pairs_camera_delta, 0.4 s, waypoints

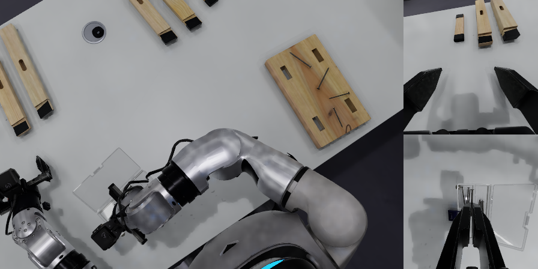R -164 169 703, -36 30 88, -69 -72 -3, 1. L -393 76 739, -48 -59 65, 85 -48 19, 85. Camera 773, 0 -18 -98

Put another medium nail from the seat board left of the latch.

R: position x=+0 y=+5 z=-1 rotation rx=+0.1 ry=-0.6 rz=-0.9 grip=-1 | L: position x=+0 y=+0 z=+0
